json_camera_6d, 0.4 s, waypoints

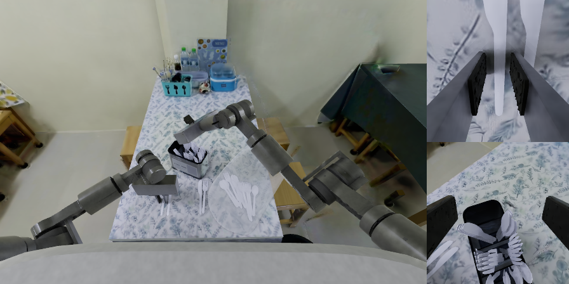R -122 -46 859, -51 7 86, 71 -53 46, 79. L -226 259 907, 0 66 75, 100 -1 1, 21. Base. Head 0 49. Camera 868, 0 -66 -76
{"right": {"position": [-0.122, -0.046, 0.859], "rotation": [-0.484, -0.847, -0.220, 0.712, -0.527, 0.463], "gripper": 0.079}, "left": {"position": [-0.226, 0.259, 0.907], "rotation": [-0.021, -0.752, 0.658, 1.000, -0.015, 0.015], "gripper": 0.021}, "base": [0.000, 0.000, 0.000], "head": [0.000, 0.849]}

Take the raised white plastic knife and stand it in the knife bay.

{"right": {"position": [-0.122, -0.046, 0.859], "rotation": [-0.483, -0.847, -0.221, 0.713, -0.527, 0.463], "gripper": 0.079}, "left": {"position": [-0.224, 0.259, 0.908], "rotation": [-0.010, -0.753, 0.658, 1.000, -0.003, 0.011], "gripper": 0.000}, "base": [0.000, 0.000, 0.000], "head": [0.000, 0.847]}
